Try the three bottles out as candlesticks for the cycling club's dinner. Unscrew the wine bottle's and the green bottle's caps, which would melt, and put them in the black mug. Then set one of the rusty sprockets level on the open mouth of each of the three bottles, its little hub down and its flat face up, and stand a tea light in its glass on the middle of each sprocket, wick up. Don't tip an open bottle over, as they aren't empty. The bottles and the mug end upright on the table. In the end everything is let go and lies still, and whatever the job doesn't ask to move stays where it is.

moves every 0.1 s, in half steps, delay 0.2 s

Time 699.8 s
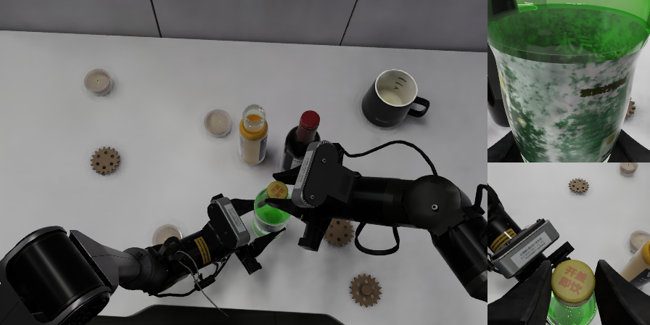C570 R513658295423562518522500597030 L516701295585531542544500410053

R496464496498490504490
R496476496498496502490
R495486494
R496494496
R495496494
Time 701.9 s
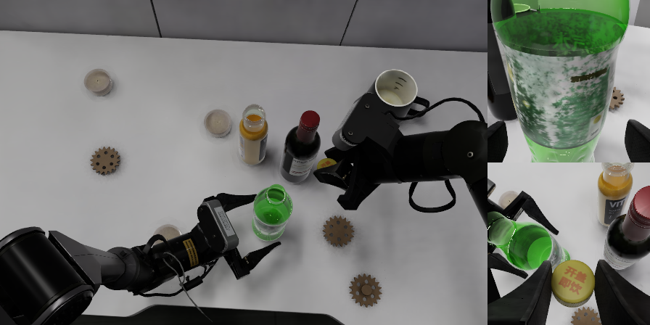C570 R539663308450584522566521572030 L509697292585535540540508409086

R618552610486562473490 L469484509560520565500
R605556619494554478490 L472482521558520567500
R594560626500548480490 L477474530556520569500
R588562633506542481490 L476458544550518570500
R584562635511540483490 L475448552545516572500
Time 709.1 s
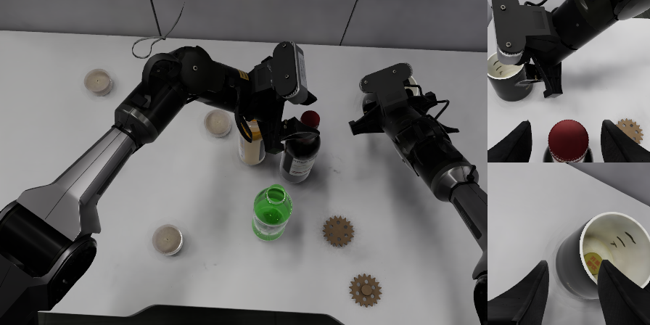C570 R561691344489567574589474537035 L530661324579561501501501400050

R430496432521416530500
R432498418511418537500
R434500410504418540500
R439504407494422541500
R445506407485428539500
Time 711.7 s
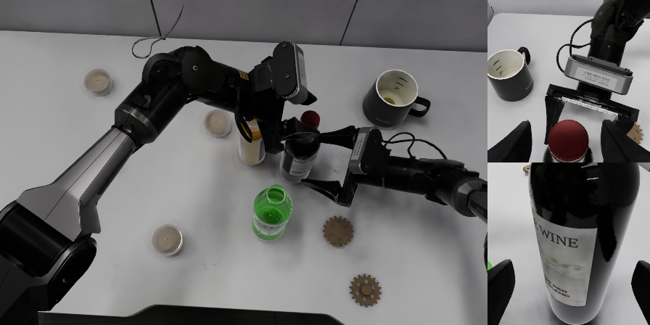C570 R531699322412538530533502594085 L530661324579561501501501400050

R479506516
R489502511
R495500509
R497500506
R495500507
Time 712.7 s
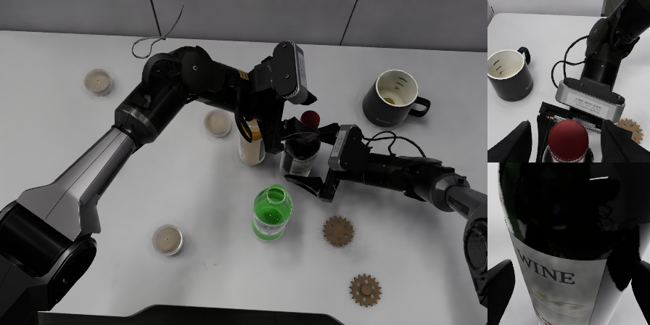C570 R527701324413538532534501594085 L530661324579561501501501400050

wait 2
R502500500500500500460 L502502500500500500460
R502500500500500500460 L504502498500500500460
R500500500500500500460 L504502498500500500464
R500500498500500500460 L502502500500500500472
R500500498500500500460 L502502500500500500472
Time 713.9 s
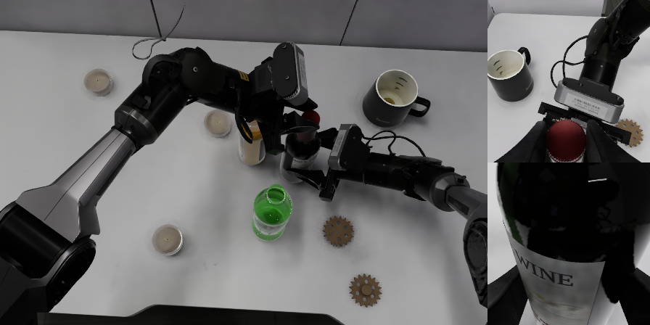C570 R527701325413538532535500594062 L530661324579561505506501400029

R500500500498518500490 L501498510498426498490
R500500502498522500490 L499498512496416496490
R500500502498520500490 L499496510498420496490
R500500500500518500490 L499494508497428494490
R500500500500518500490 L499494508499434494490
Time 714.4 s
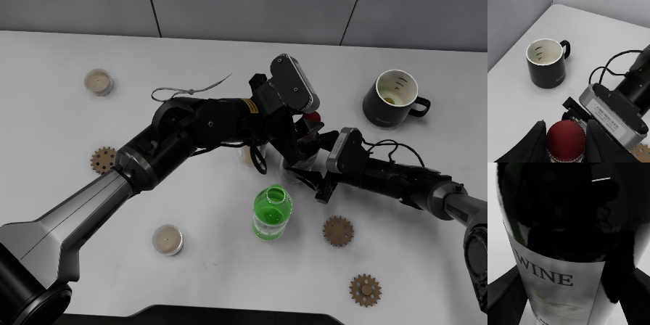C570 R527701325418538543546500589062 L530661324567562542553501415029

R500500500500516500490 L497494508500436496490
R500500500498518500490 L495492509500426496490
R500500500498520500490 L493488509500414496490
R500500500498520500490 L493488511502414496490
R500500502500520500490 L491492511502418496490
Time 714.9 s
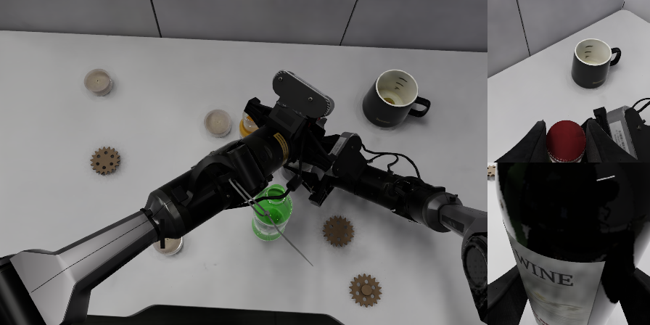C570 R527701325424538553557500582062 L530660325539562568587500450029

R500500500500514500490 L491496509502440498490
R500498500498510500490 L493498507502458500490
L495500507502476500490
L495500507502488500490
L497500506502494502490
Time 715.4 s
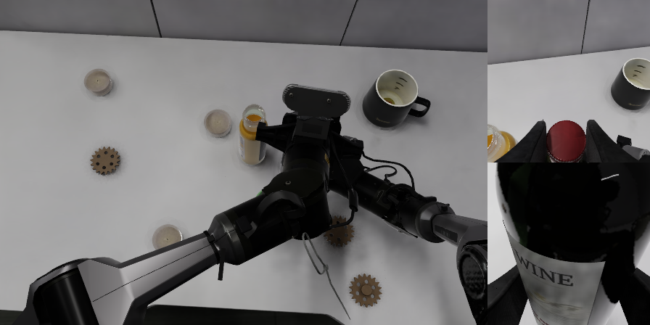C570 R527701325429539559564500577062 L529660325516562577598499481029

L497500506
L497500506
L499500506
L498500504
L498500504
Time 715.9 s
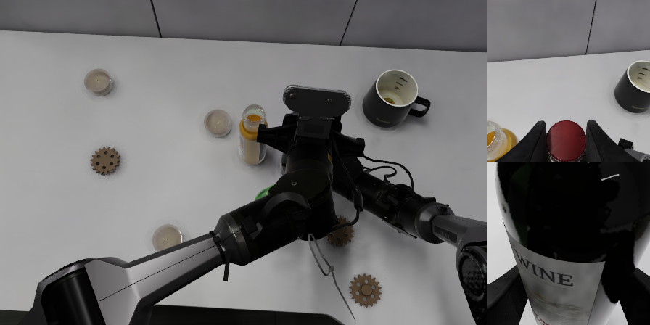C570 R527701325429539559564500577062 L529660325514562577598499483029

L498500504
L498500502
L496500502
hold
R498500500502500500525 L498500502500500500540
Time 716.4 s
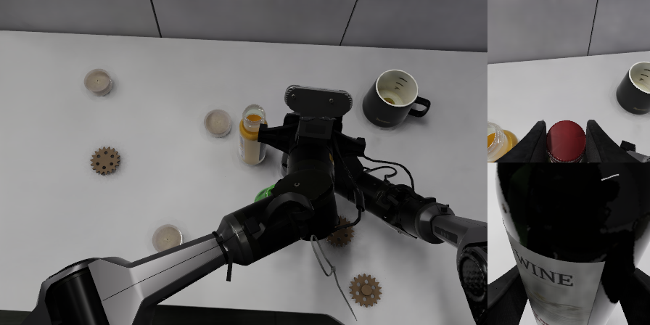C570 R527701325429539559564501577062 L529660326514561578599500483029

R500500500502500502525 L498500502500500500540
R500500500502500500521 L498500500500500500540
L498500502500500500523
L498500500500500500508
hold
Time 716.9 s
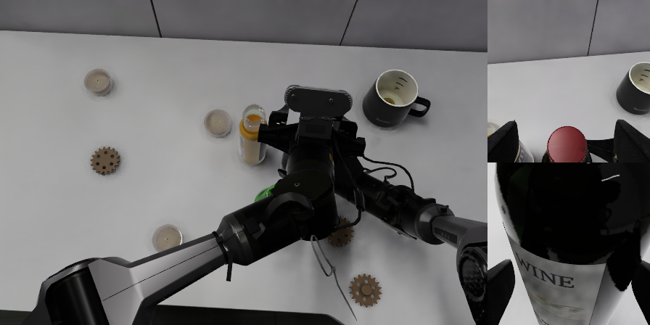C570 R527701325429539559564501576086 L529660326514561578599500483076

hold
hold
hold
L482476502496502498500
L464452499494502499500
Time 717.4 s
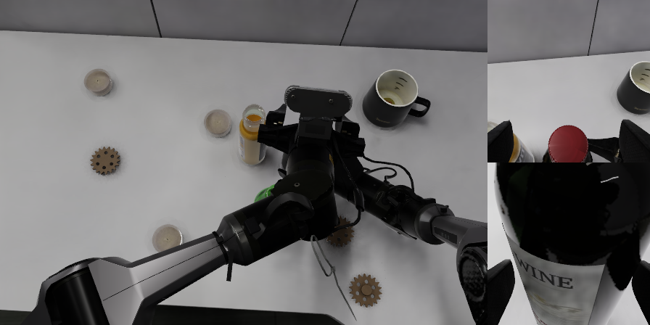C570 R527701325429539559564501577086 L529661326513561578599500483077

R522484482 L419460509486506495500
R545468464502500498500 L377480521477508492500
R551442459514504477500 L355512521475508486500
R549424463526508453500 L357528513478510482500
R534412475534512435500 L365544500484508477500
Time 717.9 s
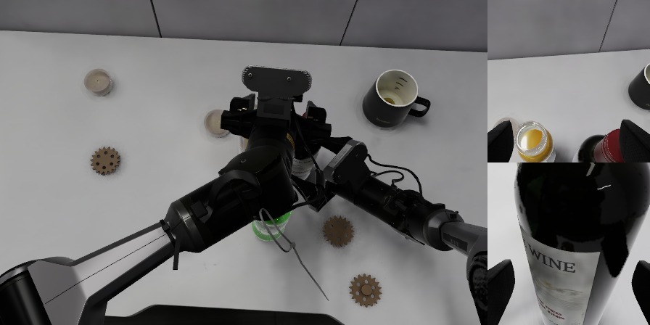C570 R532696321431539561565497576086 L510655329517569571598494483077

R524410482534518429500 L373552491488508475500
R517406484517526442500 L381566491494504476500
R515402483500534458500 L389576492500502478500
R506402497478542496500 L396588499507500483500
R501408510468544521500 L400592507513498489500
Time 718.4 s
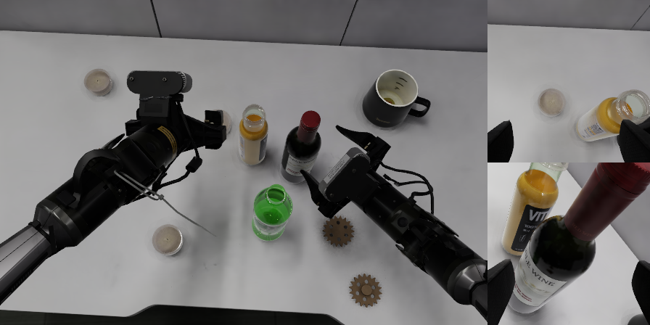C570 R535674317457549576563456564086 L479669327527573563596479483077

R497438508468532529500 L438556508511498493500
R489446507465520535500 L439556512514496499500
R480444506462516542500 L425570513516494505500
R478446504465510539500 L401594511517488515500
R484460501469506533500 L388604510516484521500
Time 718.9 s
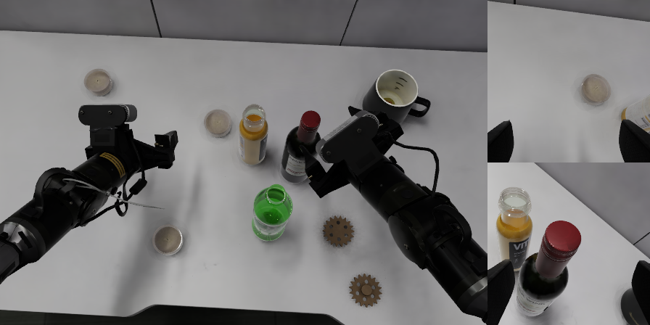C570 R533658319463557574582482555086 L461686327527568568596478484077

R494484499480502518500 L386592506514482527500
R498500498487500507500 L388580504512480527500
R502506500494500501500 L410558500510484525500
R504506502 L428542500508486521500
R504504502 L458522502505490514500
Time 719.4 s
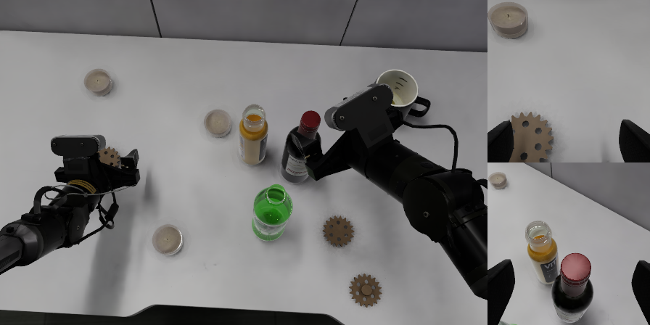C570 R530652319457560568584501554086 L439705327508566574600494495077

R504504502 L478510502503494508500
R504504502 L490504503
R502502502 L494504503
L494504503
L494504503
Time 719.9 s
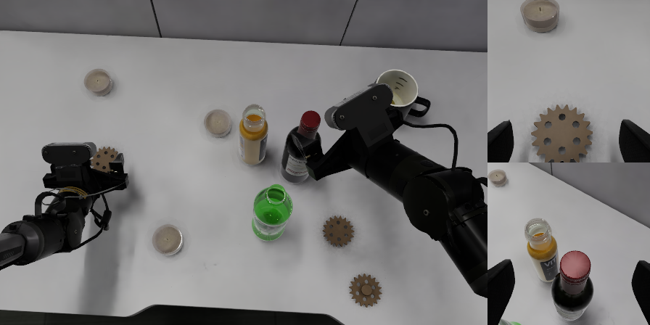C570 R531653319457561567585501553086 L434707327502565576600499498077

L496502502
hold
hold
hold
hold
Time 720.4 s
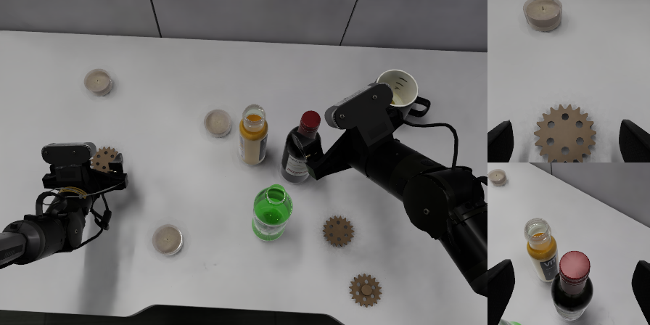C570 R531653319457561567585501553086 L433708327501565576600500499077

R495508510500500500464 L501514510
R490518521500500500464 L500526520
R485530531500500502478 L500540526
R481534536 L501546530
R484530528 L502540522
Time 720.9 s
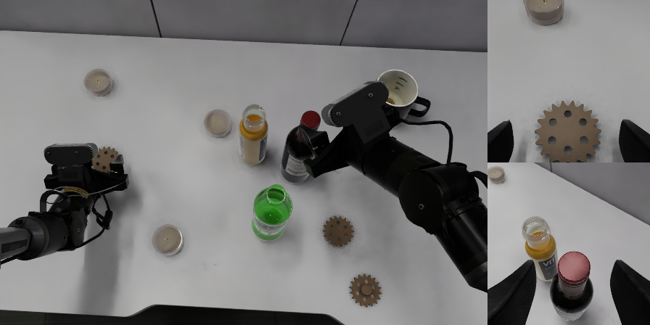C570 R529657322457562566584501554050 L433714329500566575600501499077

R489522517 L503530516
R495510509 L505512512
R496506502 L505502510
R498504500 L505496508
R498504498 L505494508
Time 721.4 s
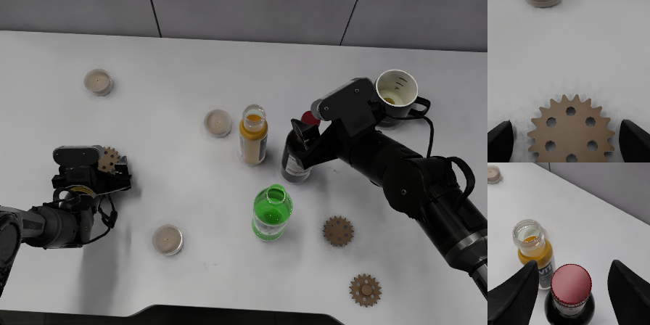C570 R528660325457561567584501554050 L432720330500566575600501499077

R498504498 L505494508
R498504498 L505494506
L503496506
L502498504
hold
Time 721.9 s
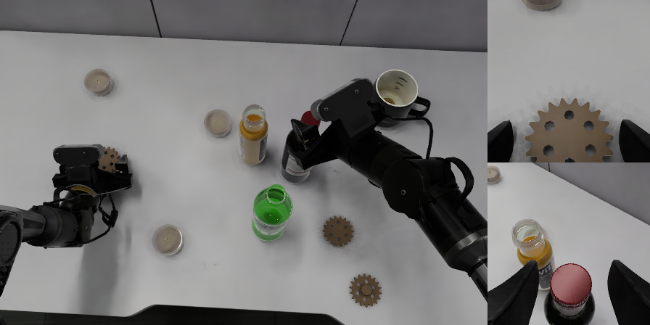C570 R528661325457561567585501553050 L433719331501565576600500499077

hold
hold
hold
R498500500500500500460 L500500500500500500460
R494498499500500500460 L500500500500500500460
R496498498500500500465 L500500500500500500460
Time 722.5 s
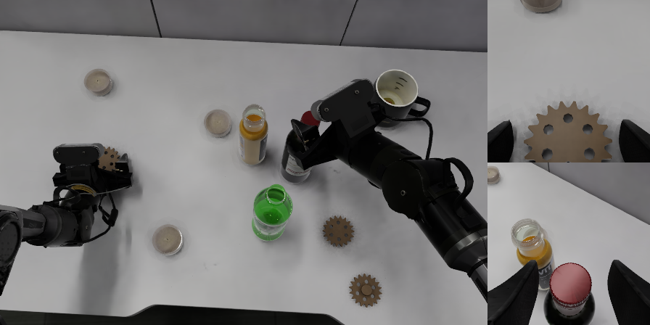C570 R528661325457561567585502553032 L433719331501565576600500499062

R496500498500500500471 L500500500500500500460
R496490500502500498471 L500500500500500500460
R498480500502500498471 L500500500500500500460
R498470498
R496460498
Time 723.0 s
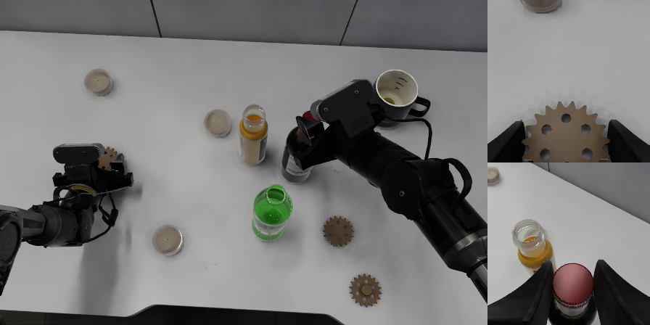C570 R528661325458561567585502552029 L433719331501565576600500499060

R496456500
R496452502
R495452507508500503490
R495452509510500503490
R495452510512500505490
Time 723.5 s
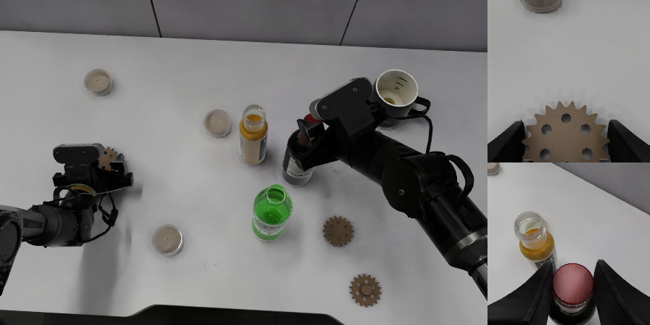C570 R528661324459565563585502553029 L433719331501565576600500499060

R497460508510500503490
R498474504508500501490
R498480500
R498484500
R498490500
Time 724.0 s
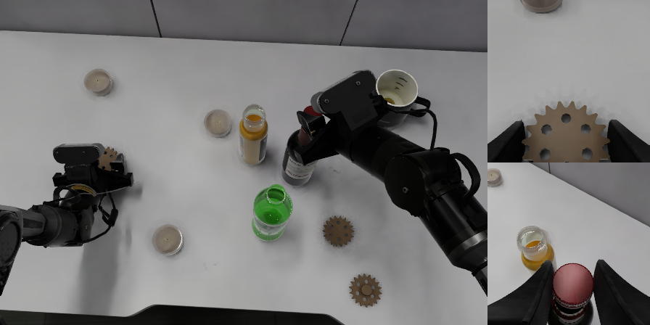C570 R528656325458562566585502553029 L433719331501565576600500499060

R500496500
hold
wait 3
R513500513494504501490 L516466501500506500490
R526498526490508499490 L530434503500510500490
R554514547482516498490 L574408501500528500490
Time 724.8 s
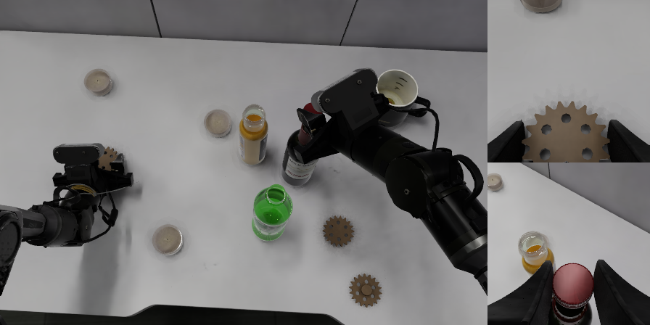C570 R528653326457560567585501553029 L434717331502566575600500498060

R580538565473522494490 L618400499500546502490
R603564575465528493490 L644400489499554506490
R615576576461530493490 L649402479497558508490
R623588571461532491490 L646398471499554510490
R626594565461530489490 L639396465501550508490
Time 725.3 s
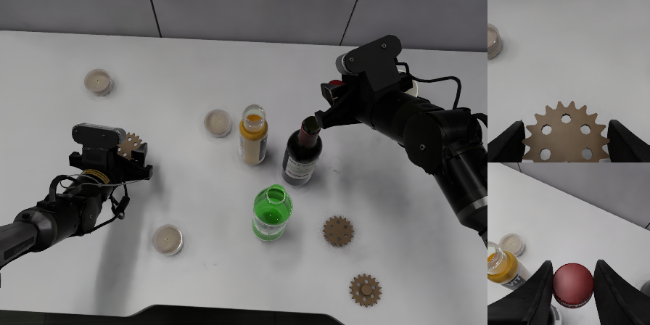C570 R542658339468570564592506539029 L455699331521566572596500472060

R622602557463528485490 L637392466500540502490
R617610554462524483490 L636390468500534496490
R607610549467524485490 L630392470499530494490
R598606543469522487490 L624396469499526492490
R579584531477520492490 L596416471501522494490
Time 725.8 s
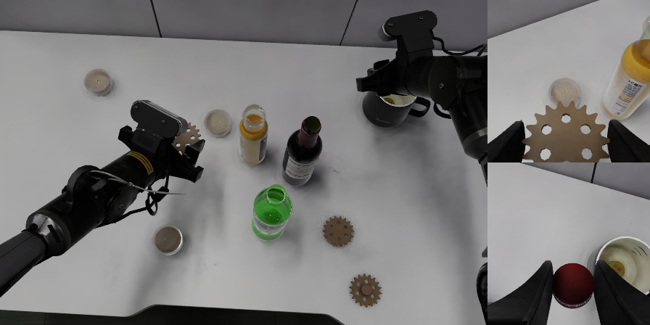C570 R567678354489586549598503518029 L486676326542566562582501443060

R564562520482516496490 L572434475502518498490
R539538509488512499490 L539460484502512500490
R522522500492506499490 L519478490502506500490
R514514495494504501490 L507492493
R509512493 L505494493
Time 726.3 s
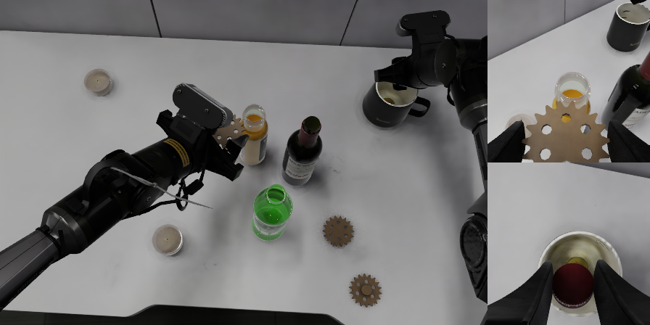C570 R576687358495590544600501510029 L497667323549565559577500436060

R509512493 L506494495
R507512493 L504494496
R505512493 L504494496
R504510496 L502494498
R504506498 L502494498
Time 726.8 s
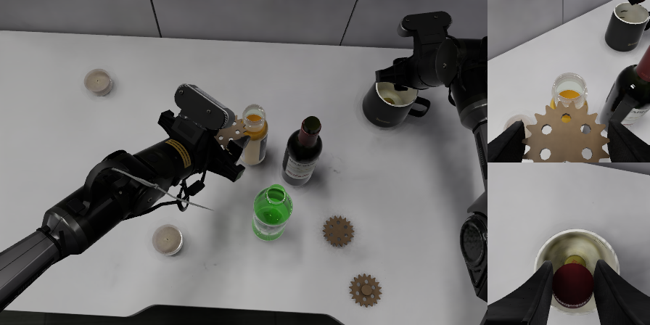C570 R577688358495591542600501509029 L498667322549565558577500436060

L500494498
L500494500
L500494500
hold
hold
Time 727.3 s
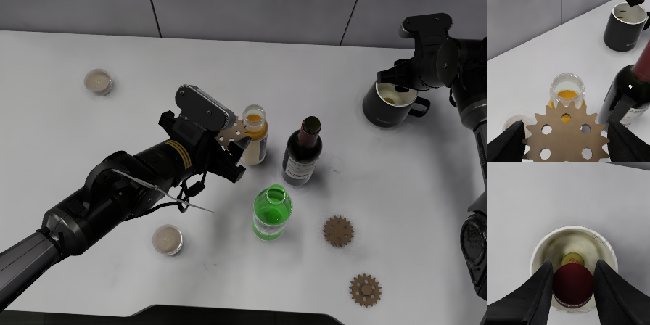C570 R577688357495591542600501509029 L498666322549565558576500435060

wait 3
R498522504492500499490 L509500511
R499542508484500497490 L520500522
R497564512482500498490 L534504539
R499574514482500498490 L542516548
R501562514488498497490 L542526546
R501546512494498497490 L538532543
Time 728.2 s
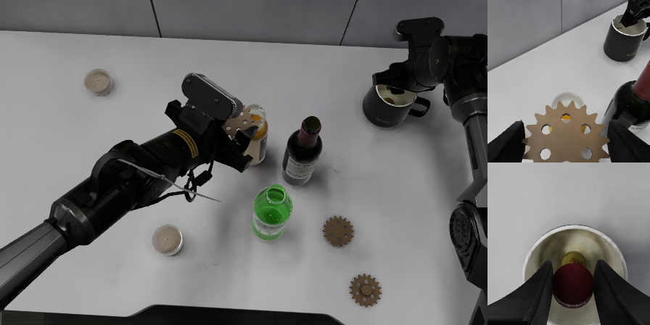C570 R577700359495595532600502508029 L504665329550563559576500435060

R503520508 L527540530
R503502508 L518544520
R503492508 L511540511
R501490508 L507532507
R503492506 L505520506
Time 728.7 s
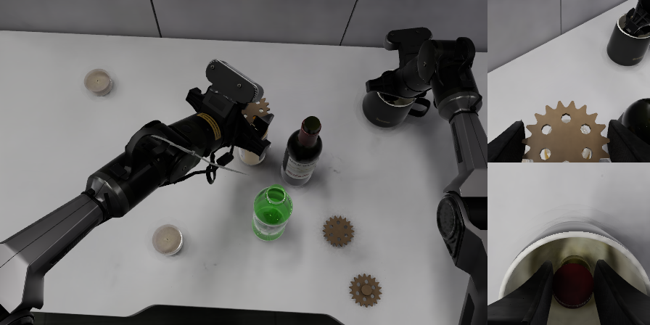C570 R577705359496596529600502508029 L508671333549565558576500435060

R503492506 L502516504
R503492506 L502518502
R501492506 L500518500
R498494504 L500518500
R498496502 L500516500
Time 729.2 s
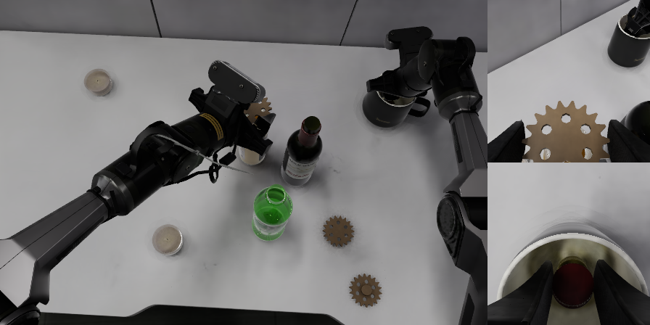C570 R578704360497596529600501508029 L508671334550564559576500435060

L500514500
L500510500
L500504500
hold
hold
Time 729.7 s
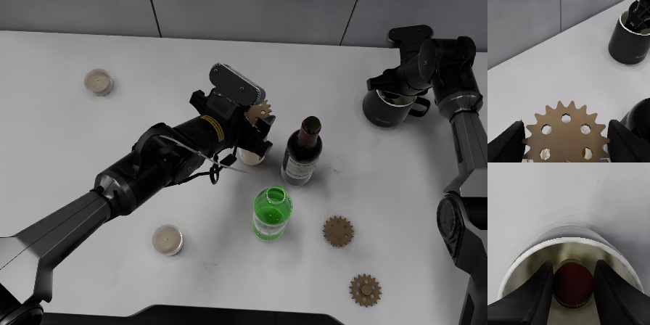C570 R578704360497595530600501508029 L508673334549565558576500435060

hold
R498500500500500500514 L500500500500500500519
R498498500500500500507 L500500500500500500519
L500500500500500500516
hold
hold
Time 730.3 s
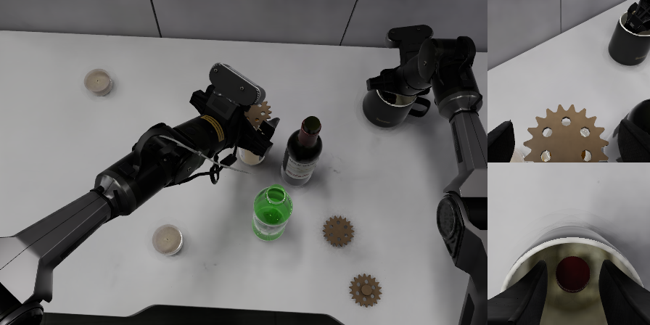C570 R577704360497595530600501509036 L509673334550564559576500435077

hold
hold
L493480493
L487460485
R501466494 L461434489502494502500
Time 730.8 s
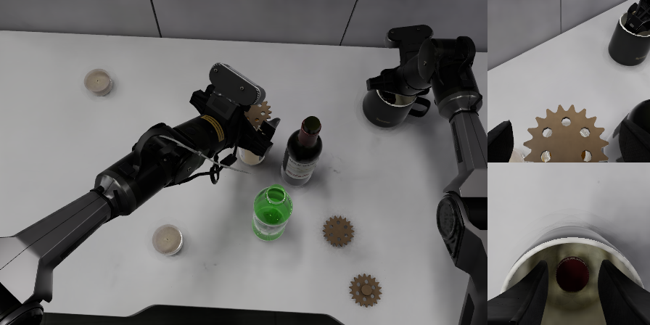C570 R577704360497595530600501509036 L508672334549564558576500435077

R501432490502500500500 L440414499508490501500
R496398476506498497500 L411450538518480498500
R487380467508496495500 L390496572526474498500
R475434420493490491500 L399562577524484496500
R463494377477484486500 L418600568520498494500
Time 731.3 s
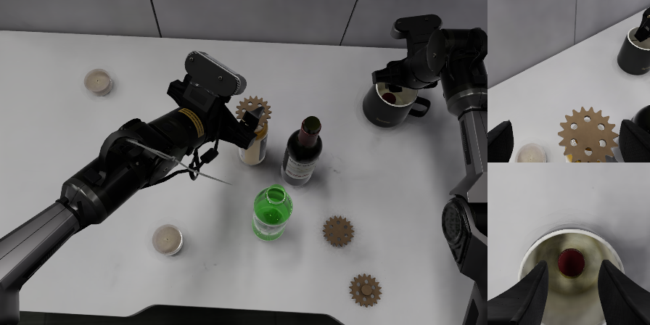C570 R577687357498594534599498510036 L494664339543558569583505444077

R462542349467482485500 L460630544508514497500
R468556346467482485500 L492650525496524500500
R476552348473482486500 L511652511490530501500
R480546347479482488500 L518642504488530499500
R482544347485482493500 L512608503488524495500
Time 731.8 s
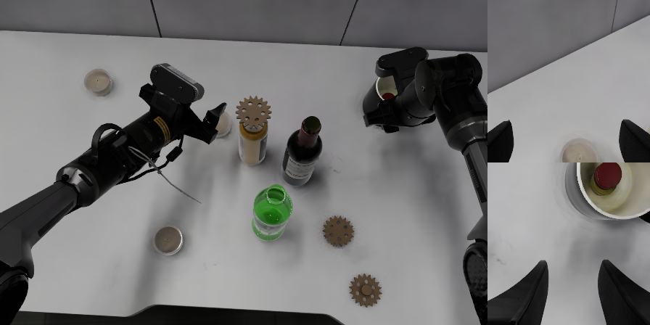C570 R570691329504599515597493523036 L487689347549556567578507437077

R482544349490480495500 L506580503489518493500
R478546349496482500500 L503536506495510494500
R476546350503482506500 L501510508500504496500
R471546352511484513500 L499496508
R467546352516486517500 L497496508
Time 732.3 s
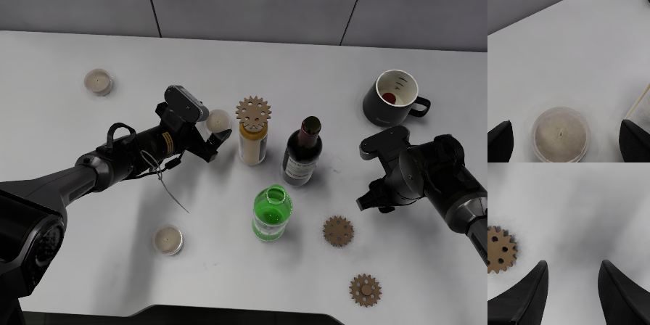C570 R566698296505599509593492537036 L489706345558559556569500428077

R465544361516490521500 L497496508
R468542368514492523500 L497496508
R479534395510496519500 L499498506
R485528419507498515500 L498500504
R490518457503500510500
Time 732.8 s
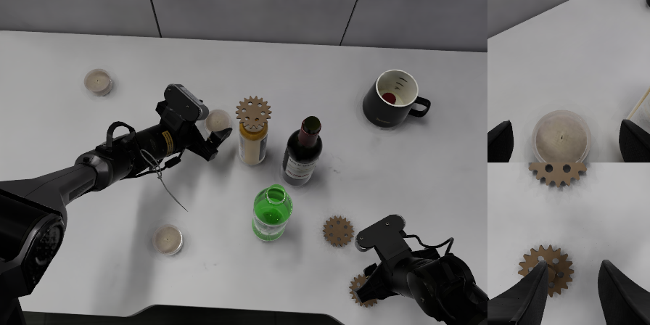C570 R560706266491597521589498545036 L489705346558558556569500428077

R494510478
R497506492
R497506494
R499508492
R499508492
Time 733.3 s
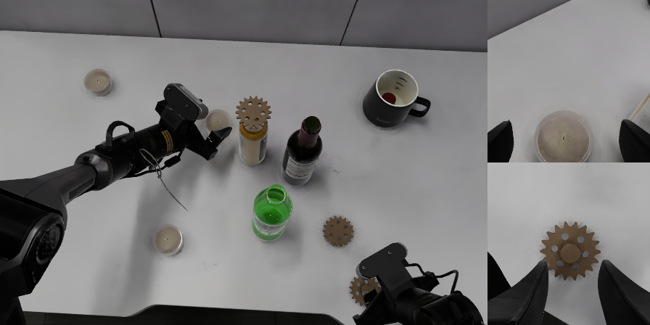C570 R559707263488597523589500546036 L489705346558558557569500428077

R499506494
R500504496
R500504498
R502502498
R498516504500500498506 L507514507
